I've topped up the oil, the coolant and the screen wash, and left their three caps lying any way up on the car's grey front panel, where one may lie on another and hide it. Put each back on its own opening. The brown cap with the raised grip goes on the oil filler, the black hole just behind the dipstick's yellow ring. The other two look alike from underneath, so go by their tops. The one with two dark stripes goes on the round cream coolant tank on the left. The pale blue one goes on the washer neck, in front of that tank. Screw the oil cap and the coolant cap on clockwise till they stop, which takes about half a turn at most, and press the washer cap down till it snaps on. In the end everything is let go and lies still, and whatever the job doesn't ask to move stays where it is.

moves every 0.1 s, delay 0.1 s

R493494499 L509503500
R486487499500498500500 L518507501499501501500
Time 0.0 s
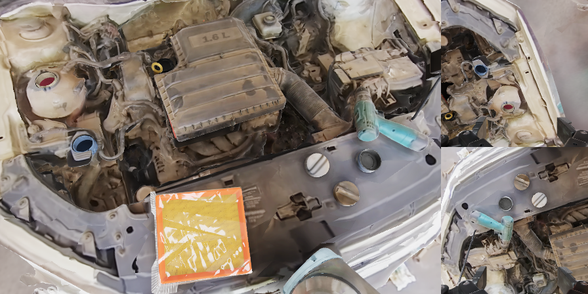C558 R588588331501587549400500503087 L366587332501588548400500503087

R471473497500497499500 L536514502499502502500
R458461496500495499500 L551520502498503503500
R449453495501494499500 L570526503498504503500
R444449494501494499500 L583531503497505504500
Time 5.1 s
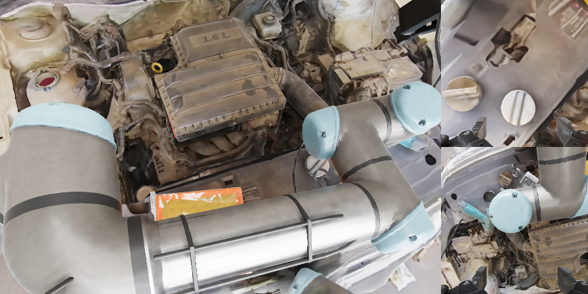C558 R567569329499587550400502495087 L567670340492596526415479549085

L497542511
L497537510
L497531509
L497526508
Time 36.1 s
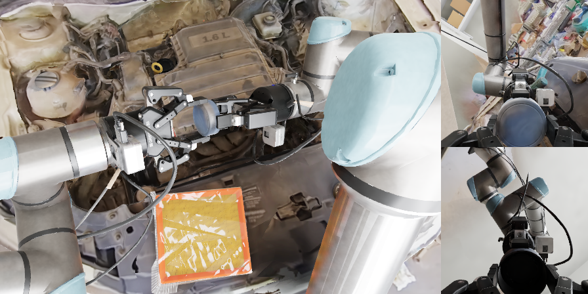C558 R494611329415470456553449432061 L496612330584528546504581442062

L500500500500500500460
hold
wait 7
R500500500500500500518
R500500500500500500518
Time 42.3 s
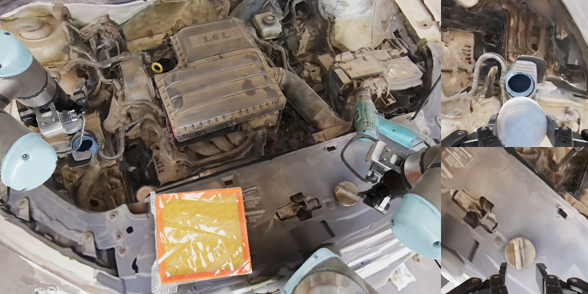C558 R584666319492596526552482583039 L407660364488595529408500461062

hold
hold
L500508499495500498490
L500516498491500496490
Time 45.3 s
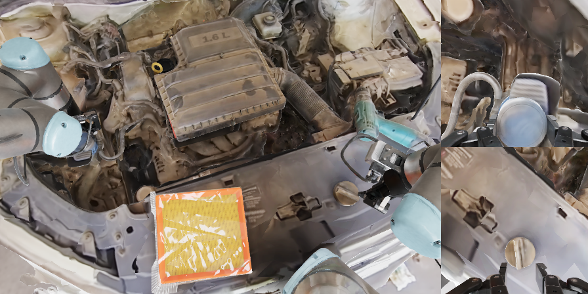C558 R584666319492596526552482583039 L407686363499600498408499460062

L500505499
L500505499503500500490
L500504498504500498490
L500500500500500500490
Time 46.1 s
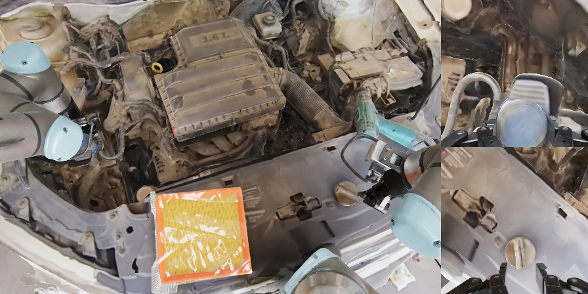C558 R584666319492596526552482583039 L407688363499600499408499460062

L500501500
L500502500501500499490
L500502500502500497490
L500503500502500495490
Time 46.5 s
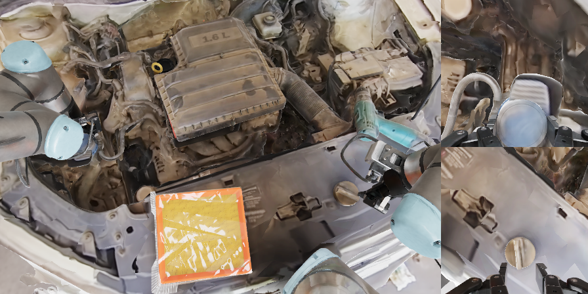C558 R584666319492596526552482583039 L407688363499600498408499460062

L500504499502501495490
L500503499500500498490
L500504499498500501490
L499504499497500504490
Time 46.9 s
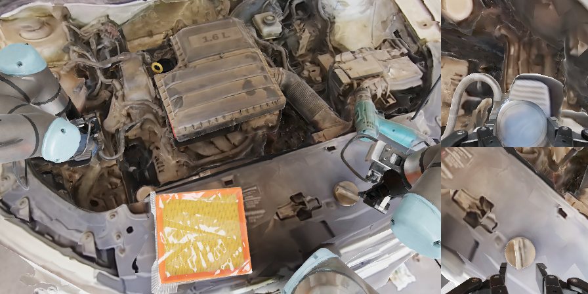C558 R584666319492596526552482583039 L407688363503600499408502461062

L499505498495499507490
L500500500500500500490
L500500500500500500490
L500499500
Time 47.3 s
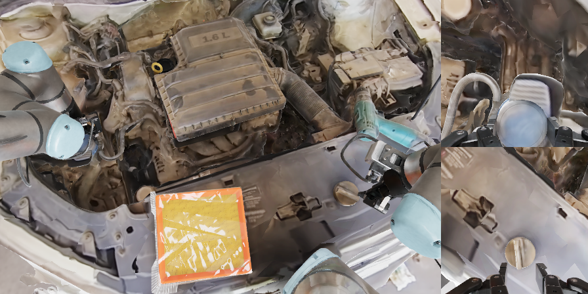C558 R584666319492596526552482583039 L407689363500600497408499460062

L500498499
L500498499
L500498499
L500498499
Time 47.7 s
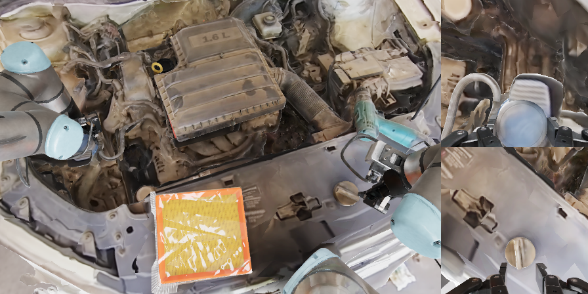C558 R584666319492596526552482583039 L407688363501600498408500460062

hold
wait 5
L500500499500500500514
L500500499500500500514
L500500499500500500514
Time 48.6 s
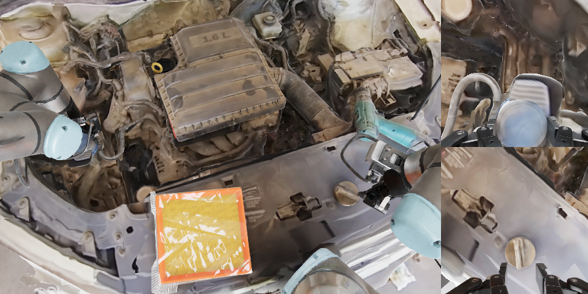C558 R584666319492596526552482583039 L407688363501600498408500460062

L500500499500500500514
L500500500500500500509
hold
hold
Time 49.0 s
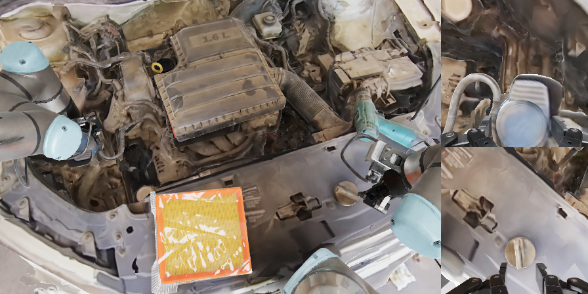C558 R584666319492596526552482583039 L407688363501600498408500460076

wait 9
R500511502501497499500 L500492500
R499521504501494498500 L500483501
R499538508502489497495 L499468497
R498552511503486496495 L499455495
R497553511502487496494 L497440487503500500508
R496550511502489497490 L496428480505500499508
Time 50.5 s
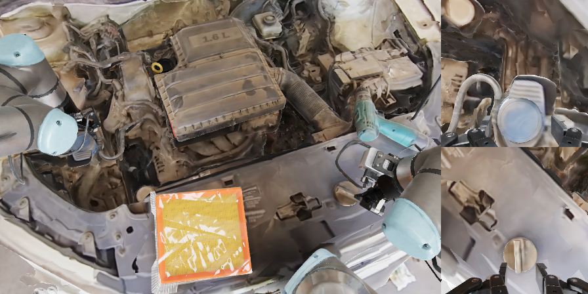C558 R585674321492596527545480587038 L406682362501600498408500460076

R496542509501492498500 L496425476506500499510
R496535508501495499500 L495426474506500499510
R497524506 L495438477505500499500
R498516504 L496450481505500499500
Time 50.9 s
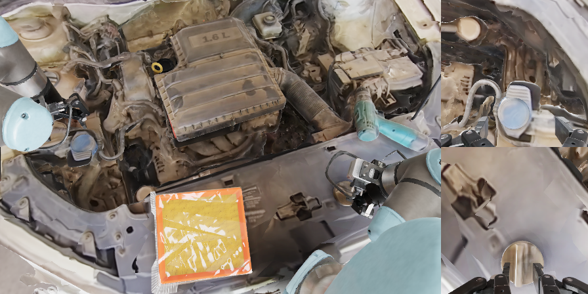C558 R584685324492596527538478590030 L406664357502600502408502461084

R499509502 L497467487503500499500
R499504501 L498480491
R499502500 L499489495
L499495497
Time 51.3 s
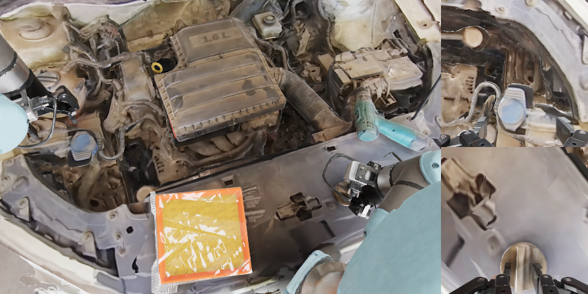C558 R584688324492596527538478590029 L405655354502600505408504461086

L499498498
hold
hold
R500500500500500500470
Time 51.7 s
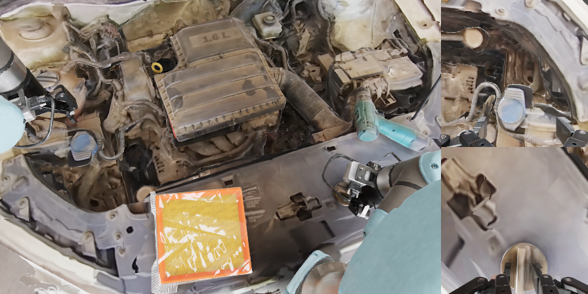C558 R583688324492596527538477590029 L405654353503600505408505461086

R500500500500500500470
R500500500500500500470
hold
R500500500500500500478
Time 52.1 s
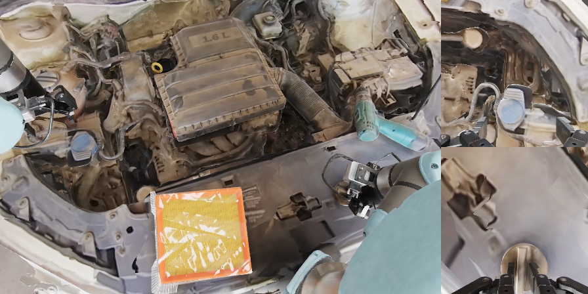C558 R583688324492596527538477590016 L405654353503600505408505461086

R500500500500500500490
R500500500500500500490
R500500500500500500490
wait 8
R501491499
R501481498
R502465497500496498490
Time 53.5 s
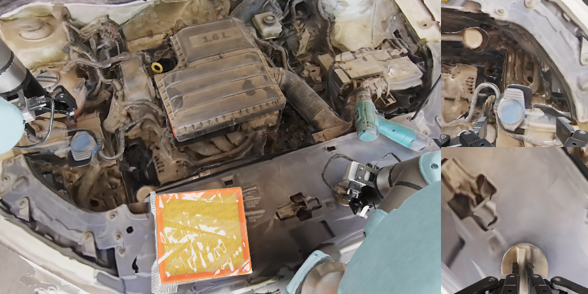C558 R583688324492596527537478590010 L405654353503600505408505461086

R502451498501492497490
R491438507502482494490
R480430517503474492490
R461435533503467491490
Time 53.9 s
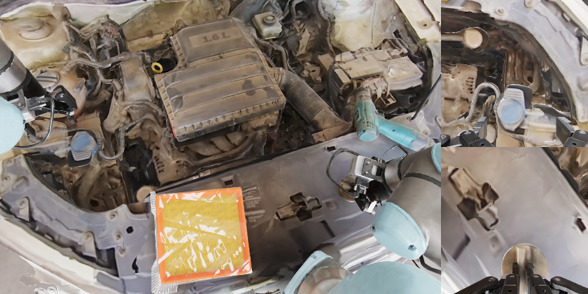C558 R583678324492596527531476592010 L405654353503600505408505461086

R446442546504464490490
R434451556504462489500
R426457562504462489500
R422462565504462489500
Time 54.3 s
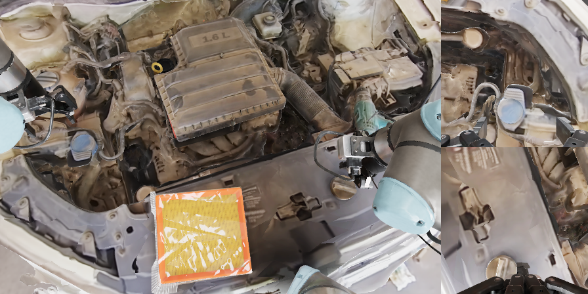C558 R572663334492596528501472596000 L405654353503600505408505461086

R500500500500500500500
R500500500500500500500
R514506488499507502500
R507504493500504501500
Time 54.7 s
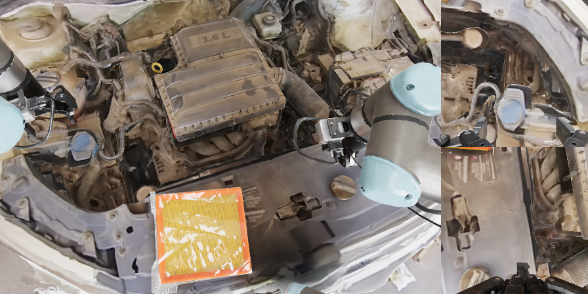C558 R564659341492596528486471595000 L405654353503600505408505461086

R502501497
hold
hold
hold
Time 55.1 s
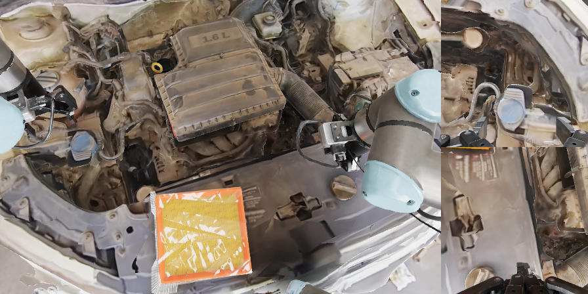C558 R565660340492596528488471595000 L405654353503600505408505461086

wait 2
R506502494499503501514
R512505488499505502506
R524510475498511503521
R534514464497516505521
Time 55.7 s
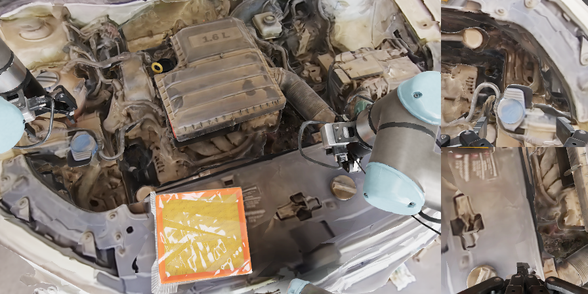C558 R566660339492596528491471595003 L405654353503600505408505461086

R541517457497519505528
R545518453497521506524
R539516459497518505527
R532514465498515505518
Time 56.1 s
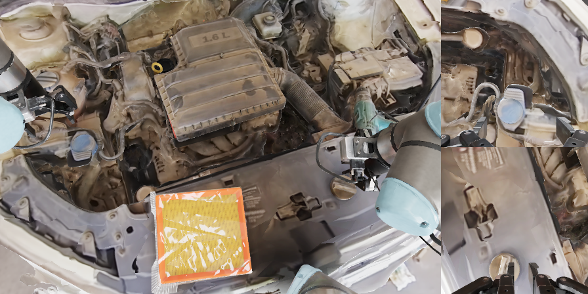C558 R576663329492596527506473596024 L405654353503600505408505461086

R521510476498510503512
R512506485499506502505
R506504492499503501500
R503502496
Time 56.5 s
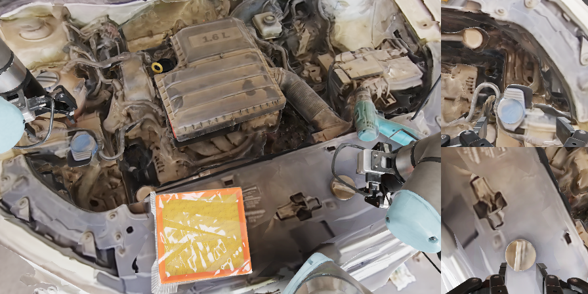C558 R582666322492596526516475595040 L405654353503600505408505461086

R501501498
hold
hold
hold
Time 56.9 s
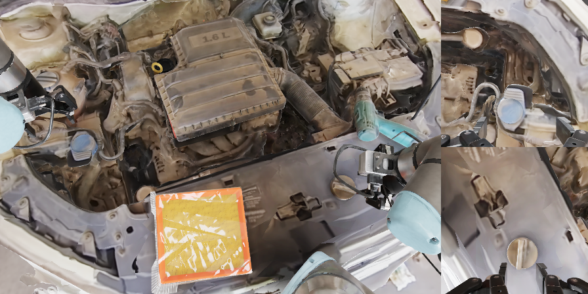C558 R582666322492596526517475595040 L405654353503600505408505461086

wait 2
R500510503500503501500
R500520506500505502500
R499537512500510503500
R499550516500513504500
R498551516500512504500
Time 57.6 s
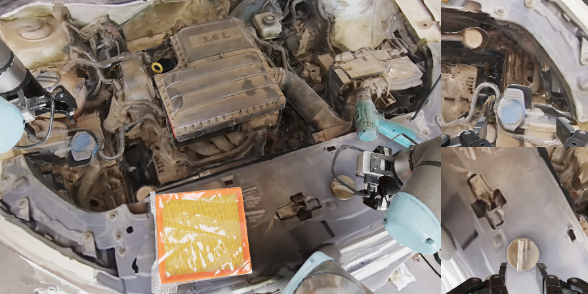C558 R582671323492596526521476595040 L405654353503600505408505461086

R497548514500510503500
R497541512500507502500
R496535510500504501500
R497524507
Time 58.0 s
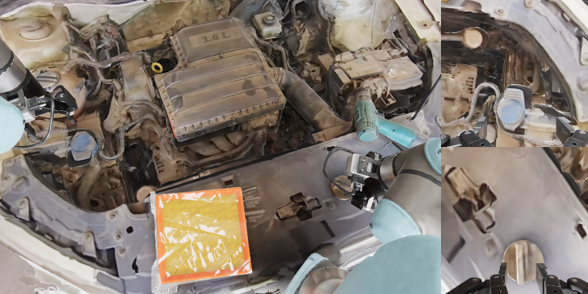C558 R582682327491596527530477592040 L405654353503600505408505461086

R498516504
R499508502500501500460
R500504501500500500460
R500502500500500500460
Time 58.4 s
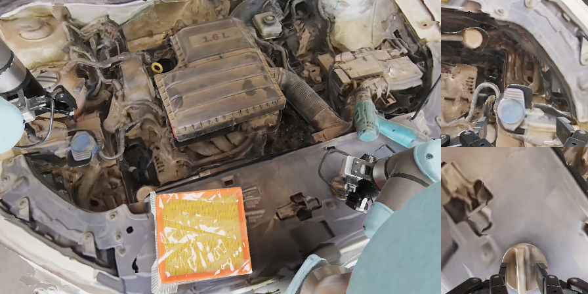C558 R582687328491596527532477592040 L405654353503600505408505461086

hold
R500501500500500500468
R500500500500500500483
R500500500500500500489
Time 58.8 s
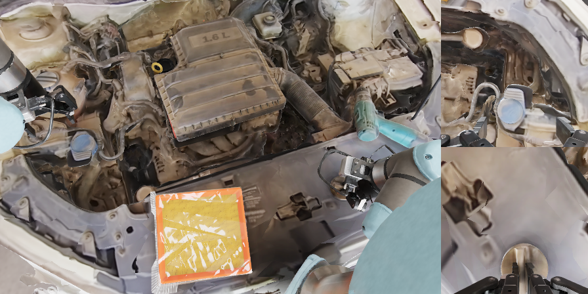C558 R582687328491596527532477592011 L405654353503600505408505461086

R500500500500500500489
R500500500500500500489
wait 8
R500490499
R501480497
R501462497500495499490
R502447498501491497490
R488435510502480495490
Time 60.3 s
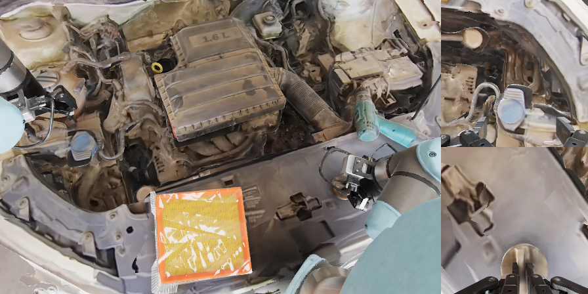C558 R582683327491596527530477593010 L405654353503600505408505461086

R474428521503471492490
R454434538504465490490
R438442550505462489490
R427450560505460489490
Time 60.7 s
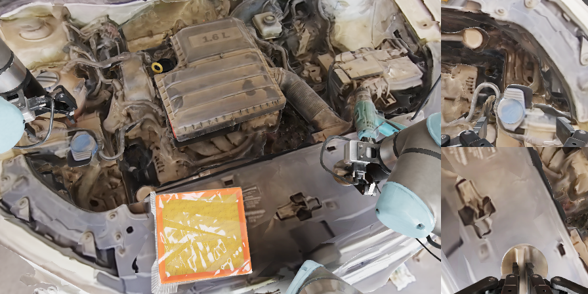C558 R577668332491596527509474596010 L405654353503600505408505461086

R420457565505460489490
R416462569505460489490
R414465570505461489490
R412469572505461489490
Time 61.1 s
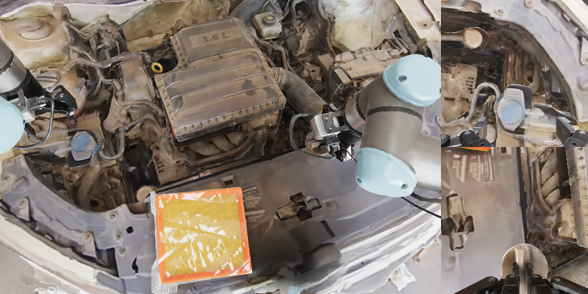C558 R559657347491596527475471592010 L405654353503600505408505461086

R411473572504461489490
R410477573504461489490
R410481573504460489490
R410485573505460489490
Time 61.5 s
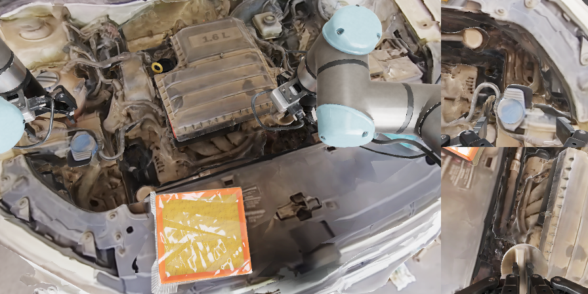C558 R538651365491596528444472578010 L405654353503600505408505461086

R409489573505459489490
R409493573505459489490
R409496573505459488490
R409498573505460488490
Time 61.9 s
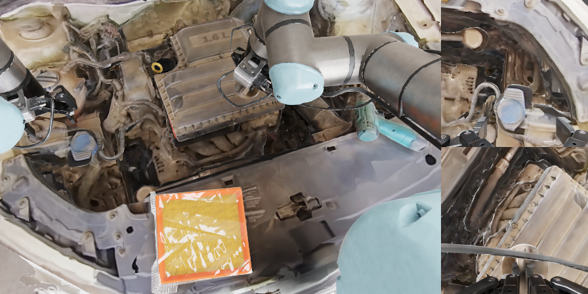C558 R517648383490595528419476553010 L405654353503600505408505461086

R410500573505460488490
R410501573505460488490
R410502573505460488490
R410502572505461489490
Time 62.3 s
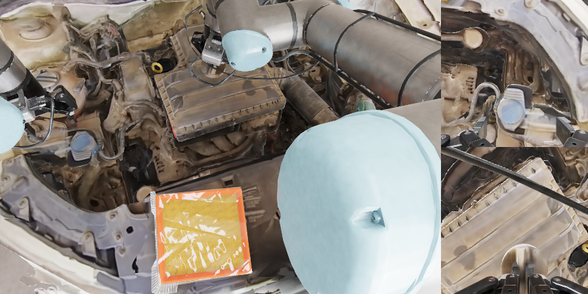C558 R496648401490595529404484522010 L405654353503600505408505461086

R410502572504461489490
R417502567504464489490
R423502562504466490490
R438502549503473492490
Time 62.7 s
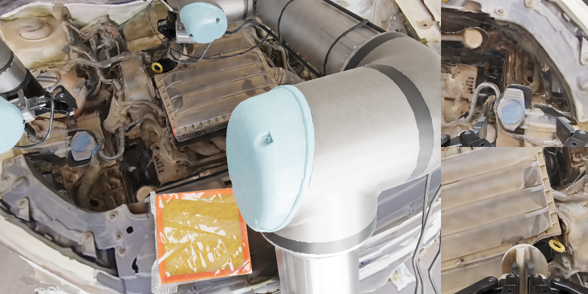C558 R475648419490595529401493489011 L405654353503600505408505461086

R451501538503478494490
R468501525502486496490
R481500515501491497490
R490499508500495498490
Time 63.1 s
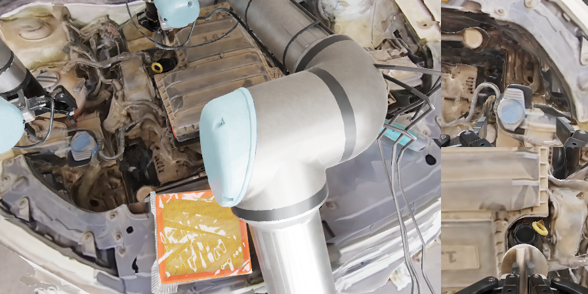C558 R462649430489595529405499470010 L405654353503600505408505461086

R495499504
R498499501
hold
hold
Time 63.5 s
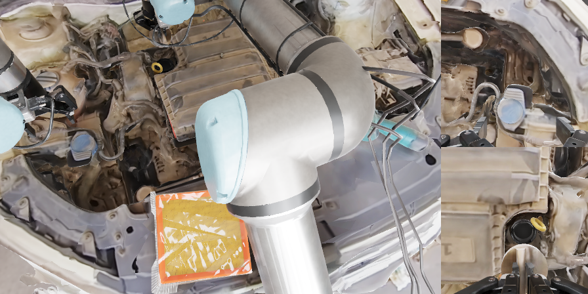C558 R460649431490595529406500467010 L405654353503600505408505461086

hold
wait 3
R500507499496501499490
R499514497492500498490
R499527496485500497490
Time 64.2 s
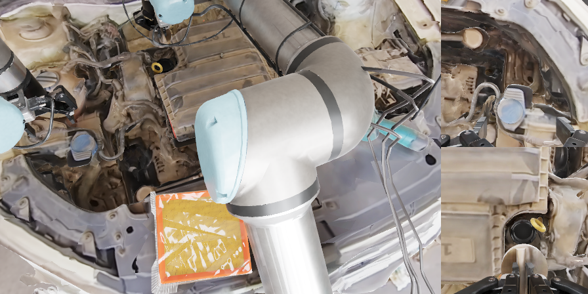C558 R460649431490596528406500467010 L405654353503600505408505461086

R498537494479500495490
R499544495478500494490
R500547496480500493490
R500544497484500493490
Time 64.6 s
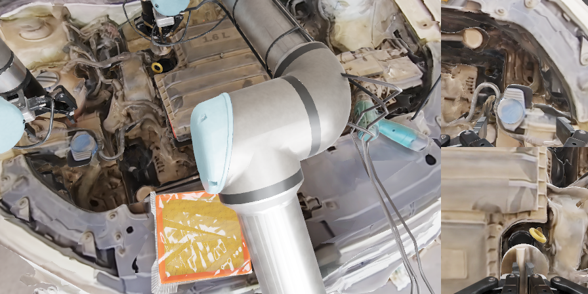C558 R459659430494599511406498467010 L405654353503600505408505461086

R500540498487500494490
R500529499491500496490
R500519499495500497490
R500511499497500498490
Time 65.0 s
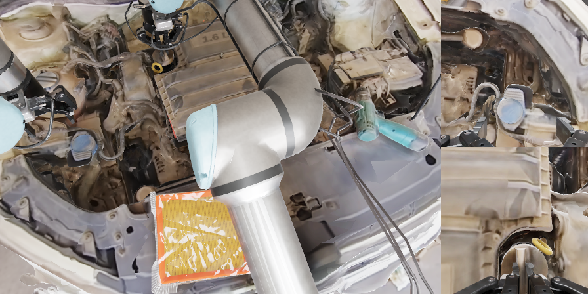C558 R460666430499600502406499467010 L405654353503600505408505461086

R500506500
R500504500
R500502500
hold
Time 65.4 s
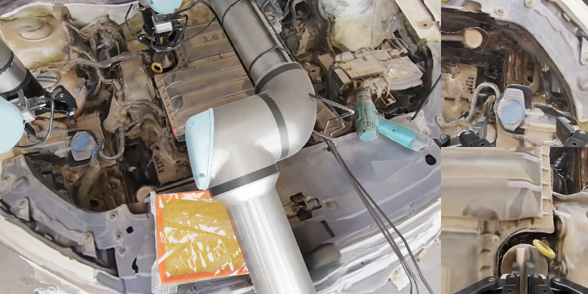C558 R460668429500600500406500467010 L405654353503600505408505461086

hold
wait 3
R500502500
R500505501498500500490
R500507501
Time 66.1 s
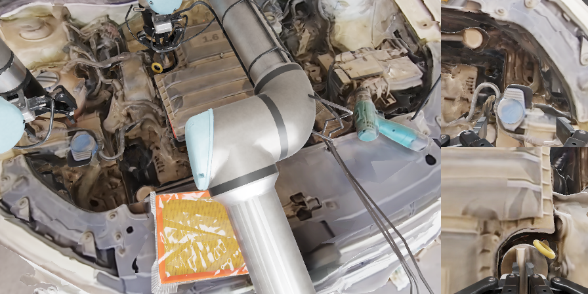C558 R460669429500600500406500467010 L405654353503600505408505461086

R500508501
R500507500
R500507500
R500507500
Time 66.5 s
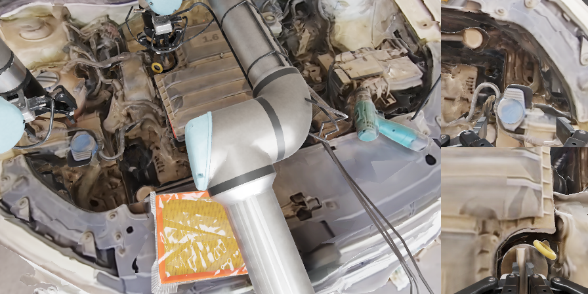C558 R459670429500600498406500467010 L405654353503600505408505461086

R500506500
R500507500
R500506501
R500504501
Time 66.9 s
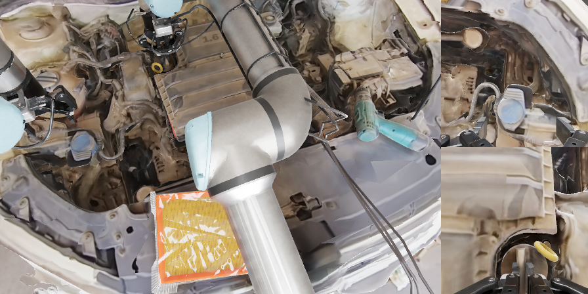C558 R459672429500600498406499467010 L405654353503600505408505461086

R501504500
R501504500500500502490
R501504500
R500502501501500503490
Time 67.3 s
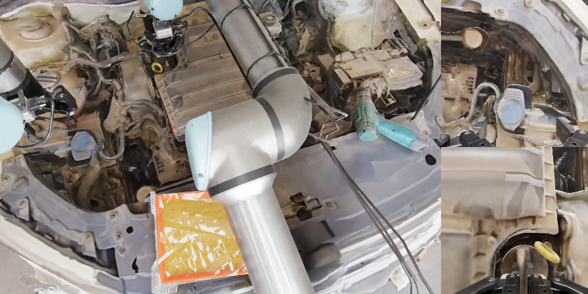C558 R459674429500600498406499467010 L405654353503600505408505461086

hold
R500500501
R500500501
R500501501
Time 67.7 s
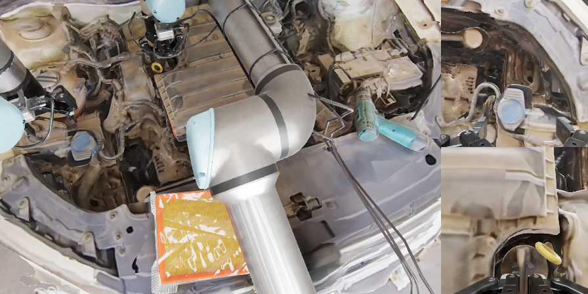C558 R459675430498600498406498467010 L405654353503600505408505461086

R500501501
R500501500499500500490
R500501500
hold
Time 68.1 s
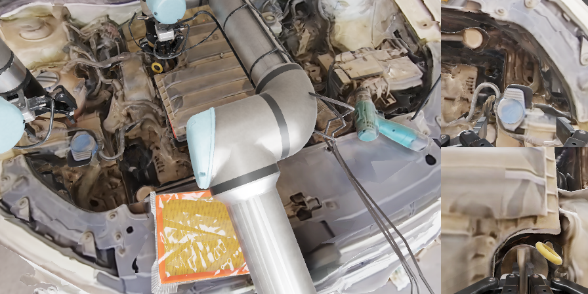C558 R459675430498600498406497467010 L405654353503600505408505461086

hold
hold
hold
hold
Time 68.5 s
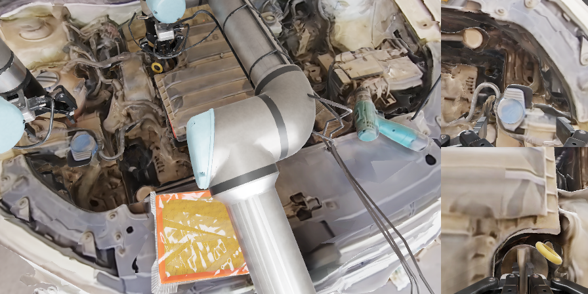C558 R459676430498600498406497467010 L405654353503600505408505461086

R500501500500509499490
R500501499500517499490
R501501499500525499490
R501501499500530499490
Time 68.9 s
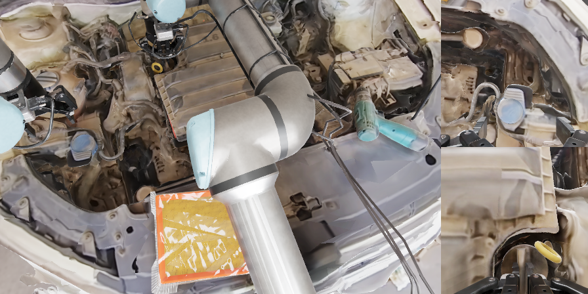C558 R459676430498600498404497473010 L405654353503600505408505461086

R501501498500533500490
R501500498501532500490
R500500498501531499490
R500499498501529499490
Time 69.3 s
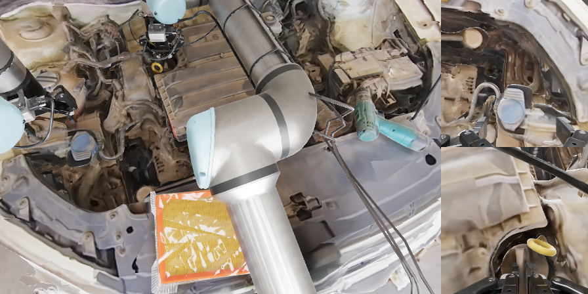C558 R459676430498600498400498497011 L405654353503600505408505461086

R500499498501533498490
R500499498501542498490
R500499498502542499490
R500498498501536499490
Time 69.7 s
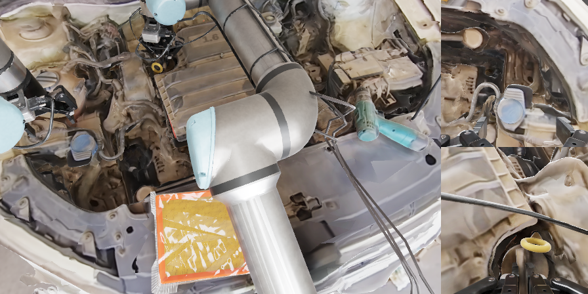C558 R459676429498600499402499520011 L405654353503600505408505461086

R500498498501534499490
R500498498501533499490
R499498498501532499490
R499498498501532499490
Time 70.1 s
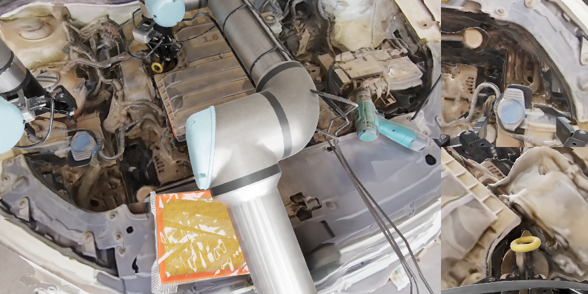C558 R459676429499600500412499548011 L405654353503600505408505461086

R499497498501532500490
R499497498501532500490
R499497498501533500490
R499497498501534500490
